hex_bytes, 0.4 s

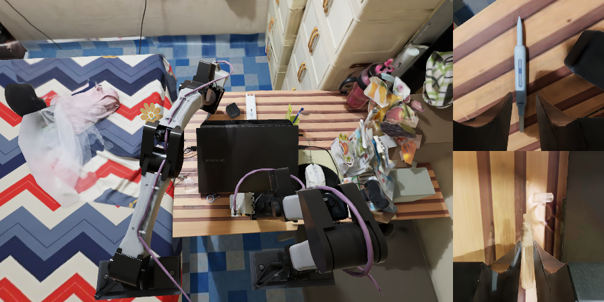R 94 879 168, -57 81 15, -3 -21 98, 13. L -53 895 546, 24 87 43, 89 -2 -46, 26. Camera 921, 0 93 38, 100 0 0

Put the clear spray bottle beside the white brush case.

8B39B06706F9784A32FFF9BC82447F8288377C8B0F
